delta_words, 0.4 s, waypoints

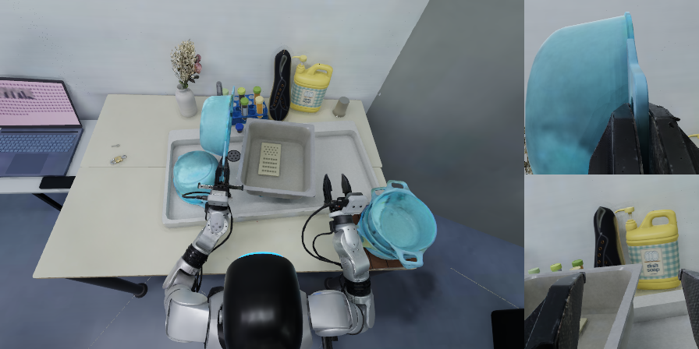R 236 610 359, -10 -20 98, 97 18 14, 44. L -71 578 384, 9 -64 76, 100 8 -5, 5. Camera 868, 5 86 51, 100 -5 0

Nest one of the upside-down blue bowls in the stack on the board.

R left 52 up 17 away 22 tipnear 1 ccw 8 tipleft 12 open 1 L right 6 near 1 cw 1 tipleft 1 close 5
